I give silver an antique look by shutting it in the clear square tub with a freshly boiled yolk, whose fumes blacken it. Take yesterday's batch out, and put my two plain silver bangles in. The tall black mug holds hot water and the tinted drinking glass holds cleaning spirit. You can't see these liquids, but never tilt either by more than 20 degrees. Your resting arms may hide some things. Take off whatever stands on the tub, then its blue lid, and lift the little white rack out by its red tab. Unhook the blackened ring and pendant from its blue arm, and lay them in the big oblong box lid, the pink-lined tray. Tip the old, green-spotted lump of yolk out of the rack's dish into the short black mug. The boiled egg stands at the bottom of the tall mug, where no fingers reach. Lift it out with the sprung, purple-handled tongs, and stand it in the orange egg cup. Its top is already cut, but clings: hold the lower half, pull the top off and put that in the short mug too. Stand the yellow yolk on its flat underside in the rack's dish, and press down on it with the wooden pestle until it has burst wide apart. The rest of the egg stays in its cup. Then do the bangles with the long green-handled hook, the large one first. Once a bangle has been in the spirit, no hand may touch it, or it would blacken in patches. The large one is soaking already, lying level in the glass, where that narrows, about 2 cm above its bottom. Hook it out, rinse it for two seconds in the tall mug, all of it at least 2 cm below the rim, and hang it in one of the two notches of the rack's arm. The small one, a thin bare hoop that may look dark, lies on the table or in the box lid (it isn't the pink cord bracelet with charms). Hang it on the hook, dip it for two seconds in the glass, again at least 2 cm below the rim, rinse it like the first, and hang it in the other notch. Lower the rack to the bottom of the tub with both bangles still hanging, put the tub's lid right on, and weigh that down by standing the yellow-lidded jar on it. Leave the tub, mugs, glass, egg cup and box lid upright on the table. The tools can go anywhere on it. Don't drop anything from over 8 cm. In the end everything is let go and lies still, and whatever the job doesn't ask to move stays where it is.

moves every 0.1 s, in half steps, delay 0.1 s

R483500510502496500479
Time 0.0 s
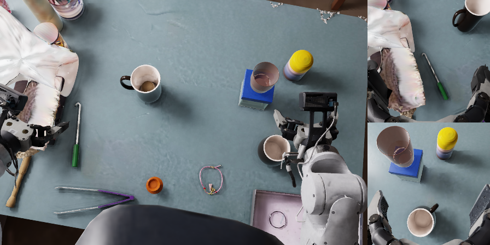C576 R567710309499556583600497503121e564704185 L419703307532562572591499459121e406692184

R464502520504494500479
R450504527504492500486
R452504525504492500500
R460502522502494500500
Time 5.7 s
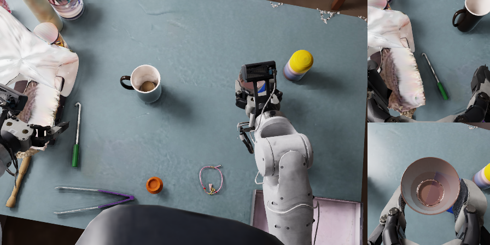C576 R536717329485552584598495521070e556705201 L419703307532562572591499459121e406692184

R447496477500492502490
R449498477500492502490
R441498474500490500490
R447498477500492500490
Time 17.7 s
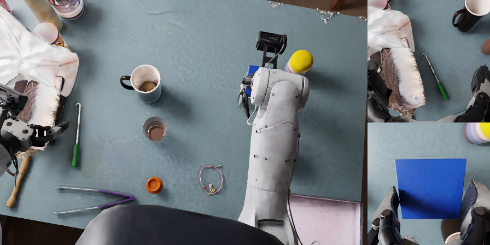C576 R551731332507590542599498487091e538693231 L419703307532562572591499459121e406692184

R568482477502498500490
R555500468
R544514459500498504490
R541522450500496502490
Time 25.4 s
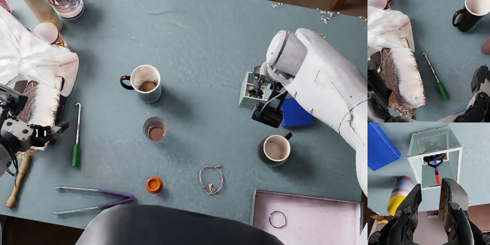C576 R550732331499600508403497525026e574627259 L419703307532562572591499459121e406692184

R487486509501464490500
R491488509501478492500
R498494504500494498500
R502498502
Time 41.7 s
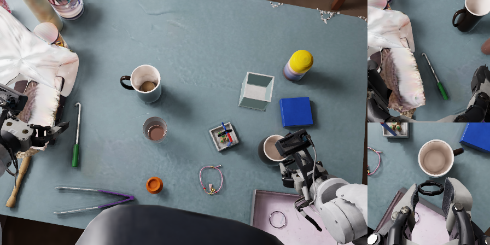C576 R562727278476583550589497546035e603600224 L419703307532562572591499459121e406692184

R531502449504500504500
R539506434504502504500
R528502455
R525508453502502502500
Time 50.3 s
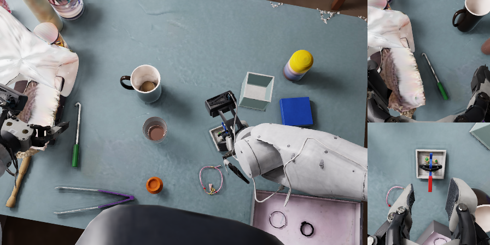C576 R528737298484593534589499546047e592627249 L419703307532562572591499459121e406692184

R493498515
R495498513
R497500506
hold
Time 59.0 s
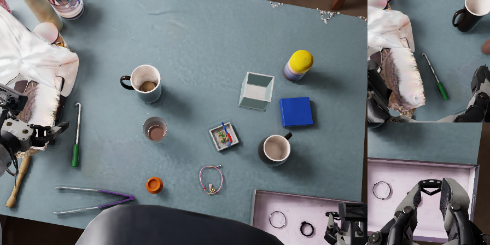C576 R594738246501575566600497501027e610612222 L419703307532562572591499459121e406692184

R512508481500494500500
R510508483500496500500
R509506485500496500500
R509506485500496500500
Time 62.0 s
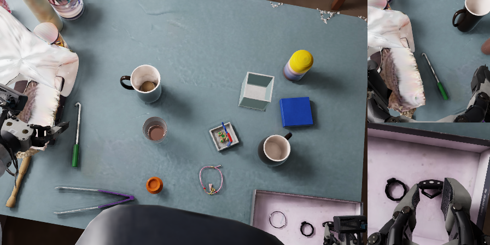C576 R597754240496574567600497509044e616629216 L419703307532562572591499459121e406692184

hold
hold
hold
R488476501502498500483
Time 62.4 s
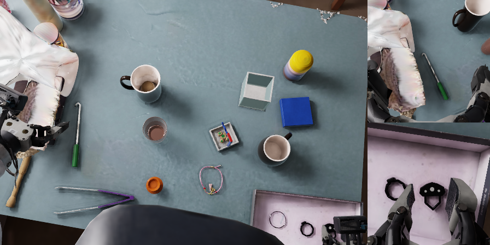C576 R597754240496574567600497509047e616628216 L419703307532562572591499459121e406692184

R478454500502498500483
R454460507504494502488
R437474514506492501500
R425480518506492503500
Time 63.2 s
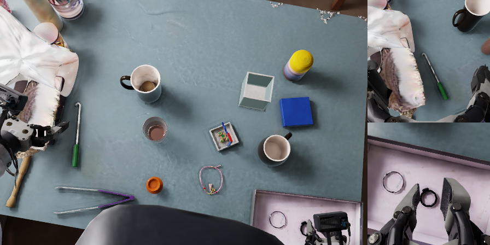C576 R581745245490570571599497516030e614626219 L419703307532562572591499459121e406692184

R454490521504496504500
R456490523502496504500
R449488531504492502500
R434482541506490503500
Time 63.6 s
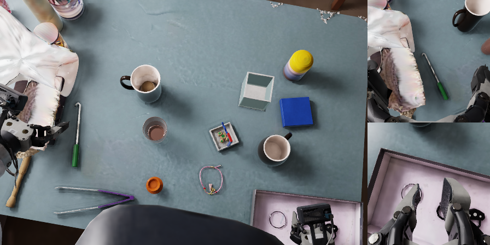C576 R569742252486567573598497521030e614628221 L419703307532562572591499459121e406692184

R456490525504494504500
R458488526504496504500e500510502
R452488537504494502500e499512506
R439482548506492503500
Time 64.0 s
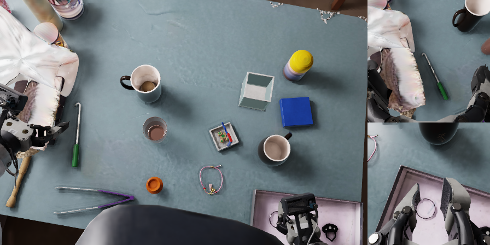C576 R562740257483565574597498525030e613629223 L419703307532562572591499459121e406692184

R459488530504494502500
R461490530504494502500
R454490539504492502500
R445484552508490503500
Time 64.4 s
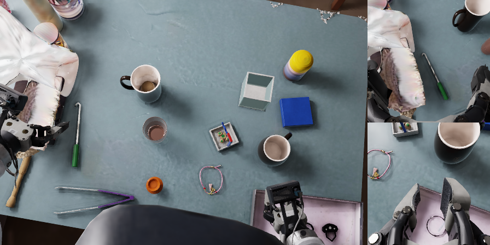C576 R553737265479563575596498529030e612631226 L419703307532562572591499459121e406692184

R465490534506494501500
R467492533504494502500
R460492544504494502500
R450484557506492501500
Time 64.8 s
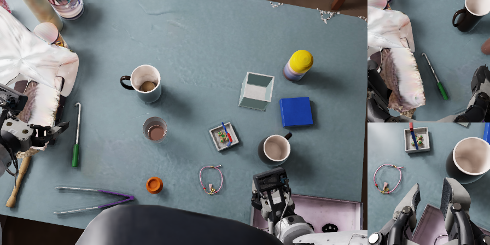C576 R543735274474559576594498534030e608632232 L419703307532562572591499459121e406692184

R465490536504494502500
R470490539506494501500
R468494543504494502500
R465490548506492501500
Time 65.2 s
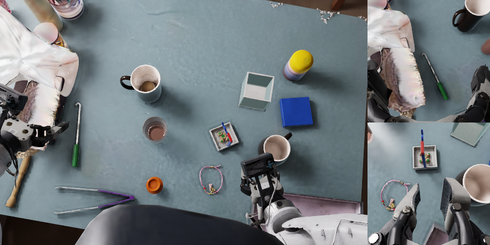C576 R537733281471557577593497538030e605633236 L419703307532562572591499459121e406692184

R472492539504494502500
R482496524
R488496519502498500500
R488498519502498500500
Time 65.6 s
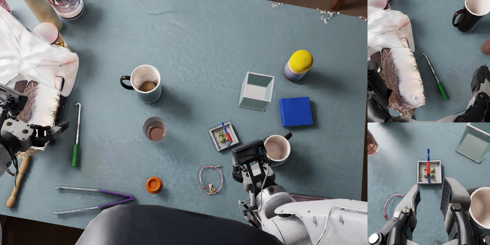C576 R533732288468555577591497541030e602632240 L419703307532562572591499459121e406692184

R488496521502496502500
R489498515
R493496515
R493496515502498500500
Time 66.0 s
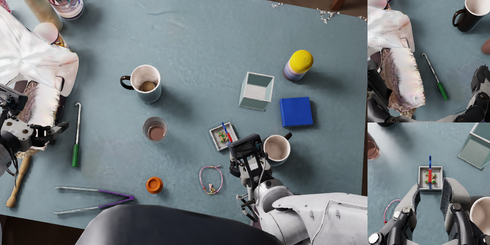C576 R530731292466554577591497542030e600632242 L419703307532562572591499459121e406692184

R493496515
R493496515
R495498511
R496498504
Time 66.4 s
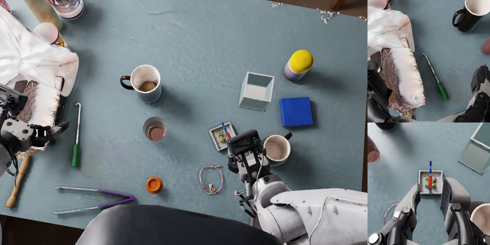C576 R529731294466553577590496543030e599632243 L419703307532562572591499459121e406692184

hold
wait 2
R495518509
R493532513502502500500
R493536513
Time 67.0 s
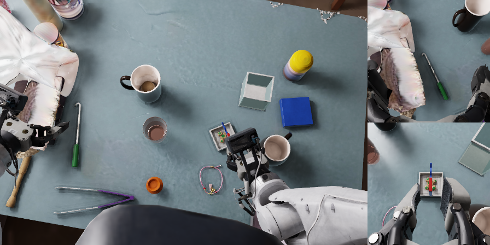C576 R529733296466553578591496542030e598634244 L419703307532562572591499459121e406692184

R495524507
R497518508
R497516508
R497518506
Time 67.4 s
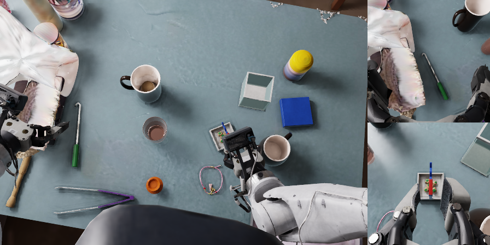C576 R528738297466553578591496542030e596638245 L419703307532562572591499459121e406692184

R497514506
R497514506
R497512506
R499514506
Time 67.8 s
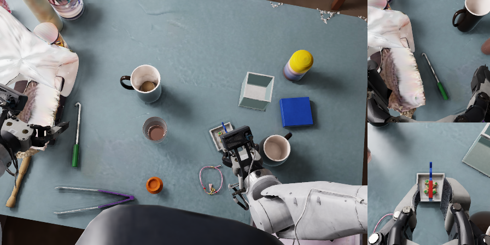C576 R527740299466553578591496542030e595640246 L419703307532562572591499459121e406692184

R498510504
R500504502
hold
hold
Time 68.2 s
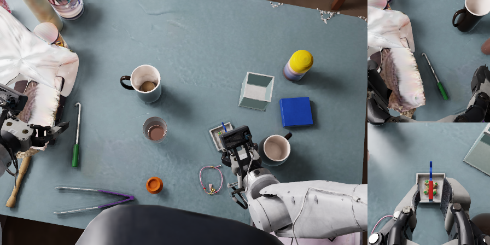C576 R527742299466553578591496542030e594641247 L419703307532562572591499459121e406692184

hold
R500500502500500502469
R500500502500500502469
R500500502500502500481
R500500500500502500494
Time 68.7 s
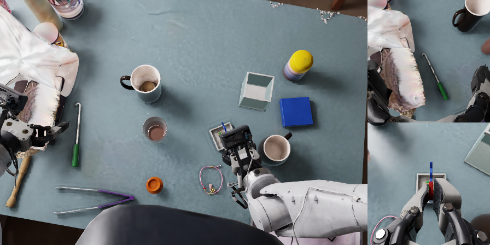C576 R527742299466553578591497542006e594641247 L419703307532562572591499459121e406692184

R500500500500500500494
R500500498500500500494
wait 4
R502474500
R504446500498502504494
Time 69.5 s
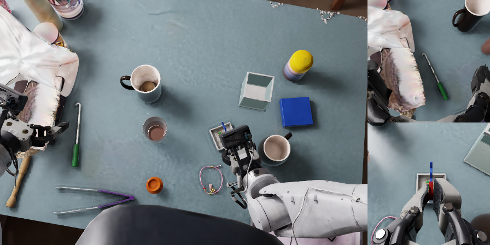C576 R527740299466553578591497541006e596639245 L419703307532562572591499459121e406692184

R510426501493510515494
R516422498486518524494
R518422498487522527494e559466432
R518424500487522529494e559476424
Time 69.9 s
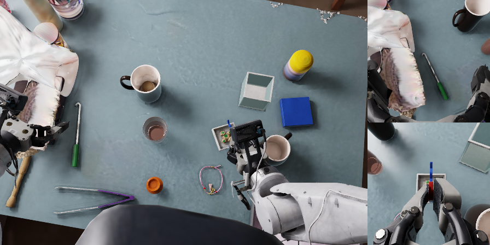C576 R529728298467555577594510533006e602632239 L419703307532562572591499459121e406692184

R528438495485520530494
R536446494485518530494
R551464489485518530494
R561480486483518528494
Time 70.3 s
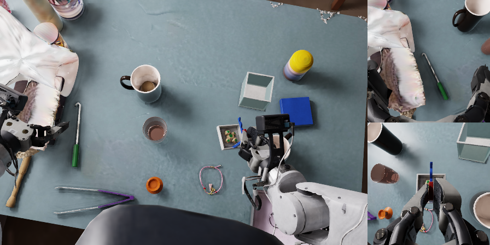C576 R536717295465557574592536516006e613629221 L419703307532562572591499459121e406692184

R569492483481516528494
R571494483481512530494e533528374
R579496484483512530494e523544367
R577496486483510530494
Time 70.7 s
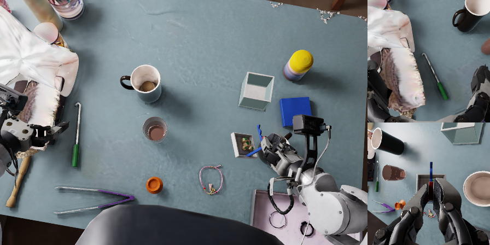C576 R548716290458560568583556502006e619632200 L419703307532562572591499459121e406692184

R550496495490506519494
R542496500493506515494
R537500492490502519494
R544502494490504517494
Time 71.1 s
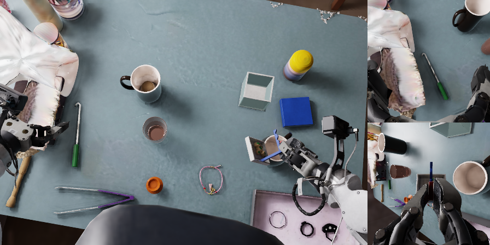C576 R557716288451559564574567495006e620638186 L419703307532562572591499459121e406692184

R534500497493504511494
R524500498497502510494
R520504498497500510494
R520508498495500509494
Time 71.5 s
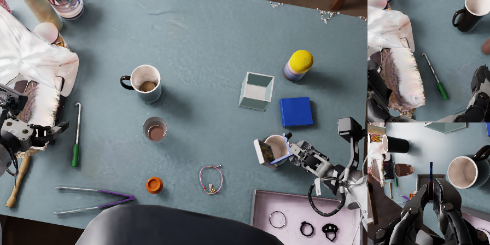C576 R562717287447557563568573492006e619641181 L419703307532562572591499459121e406692184

R518508496495500507494
R516508494497498506494
R514508495497498506494
R514510495495500507494
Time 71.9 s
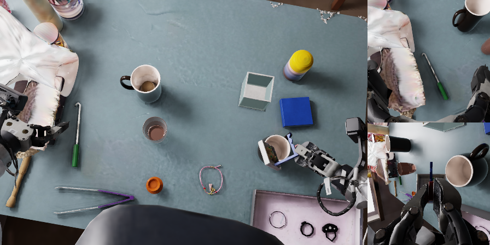C576 R564718286443556561564576490006e619641182 L419703307532562572591499459121e406692184

R510508497496500504494
R506506497
R502504498
hold
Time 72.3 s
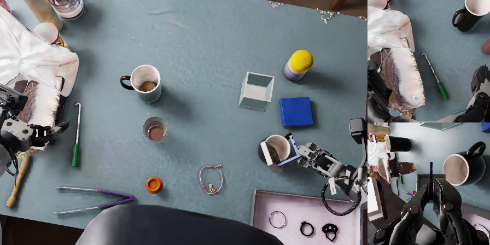C576 R565718286442555560563577489006e620640184 L419703307532562572591499459121e406692184

hold
R504508502493504511494
R509516505486510520494
R517526506480512520494
R517528504480510522494
R516530502480510522494
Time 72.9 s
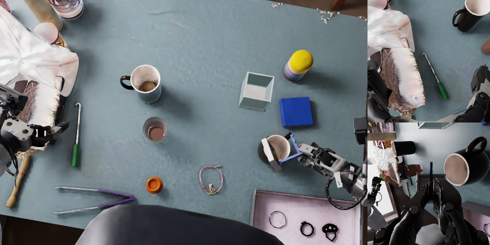C576 R567720287439552559550584478006e620636190 L419703307532562572591499459121e406692184

R516534500478510520494
R514532503480510522494
R515528505482512522494
R514530501480512522494
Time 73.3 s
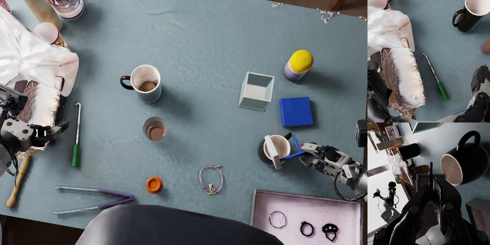C576 R570726288435549557530587460006e620634201 L419703307532562572591499459121e406692184

R512528501480510522494
R512528503480510522494
R512528503482512522494
R510528499482512522494
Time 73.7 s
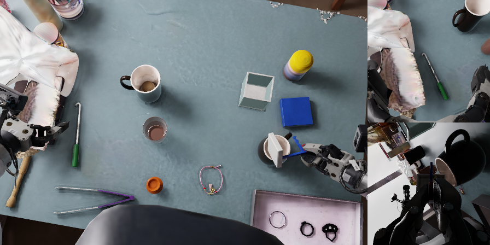C576 R572730289432546557514584448006e619636208 L419703307532562572591499459121e406692184

R508528497480510522494
R506518499487506513494
R506514499491506511494e496520504
R504512500489508515494
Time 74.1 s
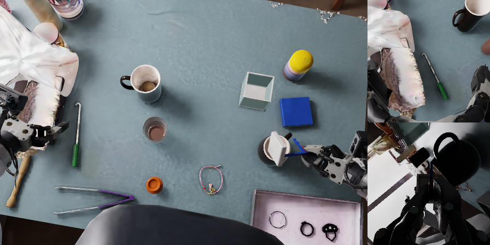C576 R573734289429543557498579438006e617640212 L419703307532562572591499459121e406692184

R506516499489508515494
R504516500489506513494
R502514500489506513494
R502514498489506513494
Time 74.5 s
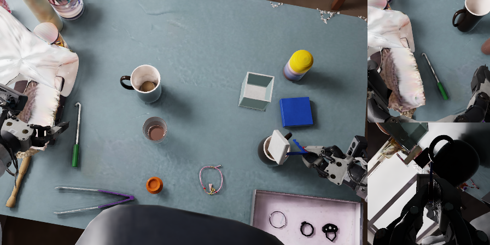C576 R574737289428539558486573433006e616644213 L419703307532562572591499459121e406692184

R502512498491504511494
R502506500496502504494
hold
hold
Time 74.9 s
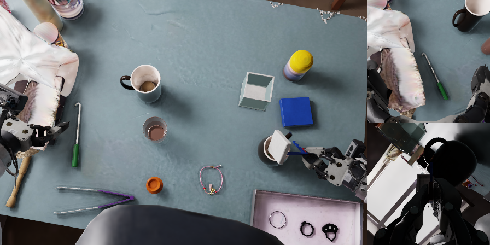C576 R574739288428539557482569430006e616645214 L419703307532562572591499459121e405692184

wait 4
R496484500509494489494 L511512485495510509500
R492468501518488476494 L521524468488518517500
R490456503523486473494 L528532457484524522500
R490454503523486473494 L530532455484526524500
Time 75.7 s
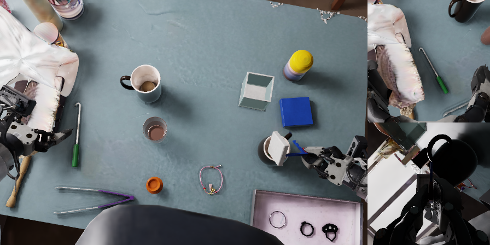C576 R573734288429543556497578437006e617641210 L423707302533570564587505450121e402690184

R490456501523486473494 L529534453484526524500
R488452503523486473494 L531534453484528524500
R486454501523486472494 L529534453484528524500e446472503
R484454500523486473494 L529532453484526524500e439466510
